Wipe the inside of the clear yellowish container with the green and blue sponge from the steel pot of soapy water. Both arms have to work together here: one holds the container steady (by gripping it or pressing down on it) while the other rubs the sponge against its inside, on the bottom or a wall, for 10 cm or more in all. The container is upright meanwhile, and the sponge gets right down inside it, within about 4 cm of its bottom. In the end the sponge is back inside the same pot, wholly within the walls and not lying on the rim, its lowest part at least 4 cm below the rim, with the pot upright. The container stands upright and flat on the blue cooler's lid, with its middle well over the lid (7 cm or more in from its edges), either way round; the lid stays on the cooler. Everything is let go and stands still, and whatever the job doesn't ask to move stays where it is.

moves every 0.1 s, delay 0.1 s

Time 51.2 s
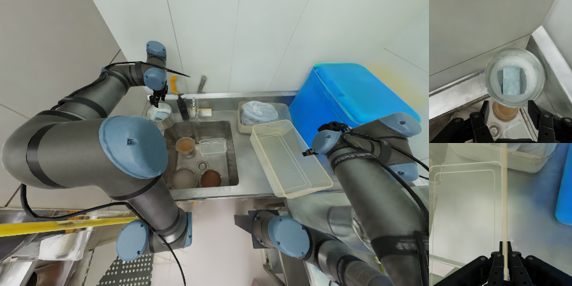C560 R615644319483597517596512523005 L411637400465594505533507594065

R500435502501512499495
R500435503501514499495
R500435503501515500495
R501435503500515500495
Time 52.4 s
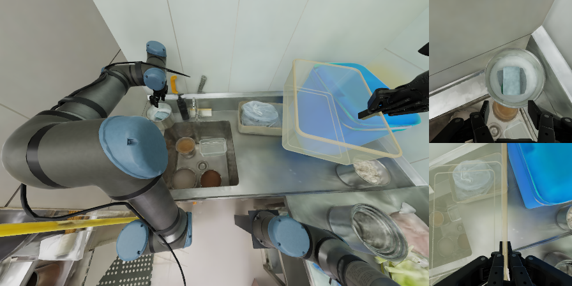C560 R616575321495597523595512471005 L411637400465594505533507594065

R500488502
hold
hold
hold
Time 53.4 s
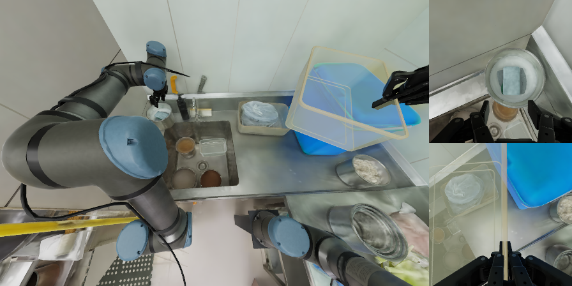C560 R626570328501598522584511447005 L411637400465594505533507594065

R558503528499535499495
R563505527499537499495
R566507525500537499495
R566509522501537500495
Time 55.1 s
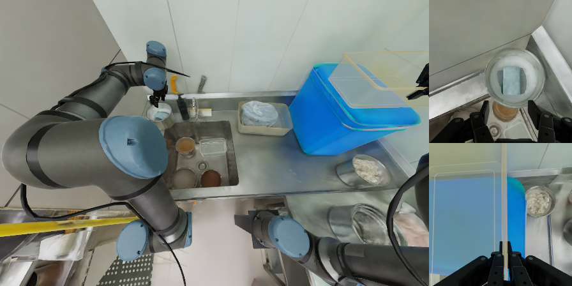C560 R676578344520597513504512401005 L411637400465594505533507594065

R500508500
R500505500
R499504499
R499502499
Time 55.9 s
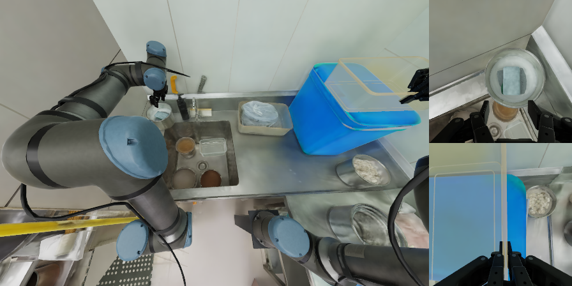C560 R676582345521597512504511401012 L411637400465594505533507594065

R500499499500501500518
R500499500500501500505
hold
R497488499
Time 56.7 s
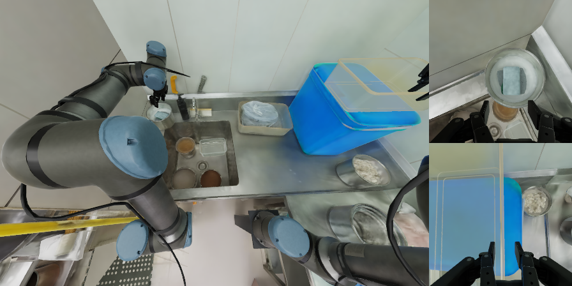C560 R673571343521597512503511401036 L411637400465594505533507594065

R486452475
R489466476
R493474482
R497488491
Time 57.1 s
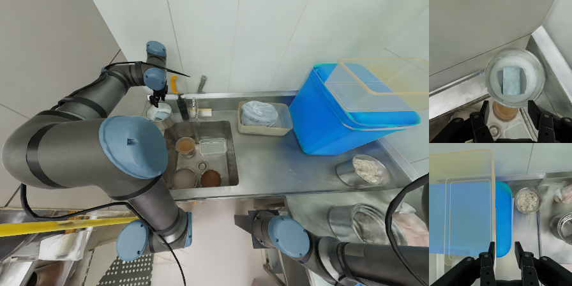C560 R669555335521597511503511401036 L411637400465594505533507594065

R499494496
hold
hold
hold
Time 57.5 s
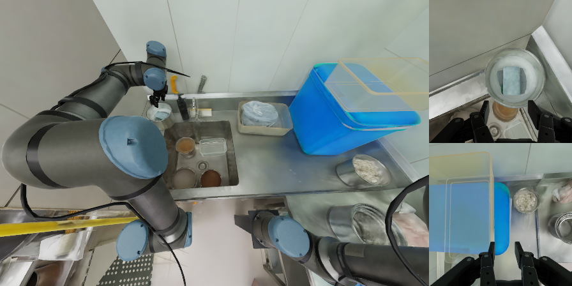C560 R668553333521597512503511401036 L411637400465594505533507594065

hold
hold
hold
hold
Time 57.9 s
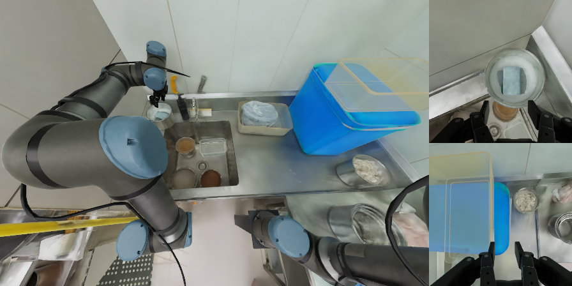C560 R668552333521597512503511401036 L411637400465594505533507594065

hold
hold
hold
hold
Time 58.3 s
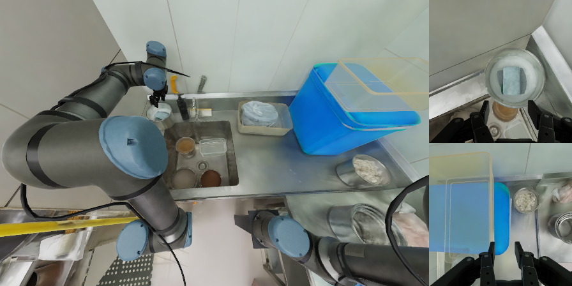C560 R668552333521597512503511401036 L411637400465594505533507594065

hold
hold
hold
hold
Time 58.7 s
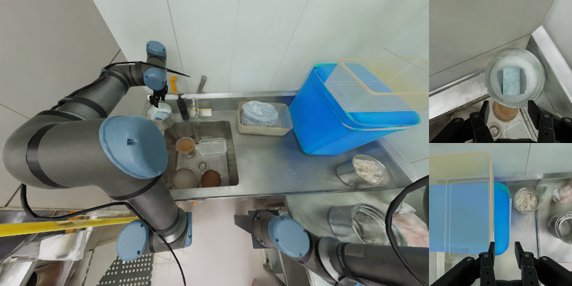C560 R668552333521597512503511401036 L411637400465594505533507594065

done
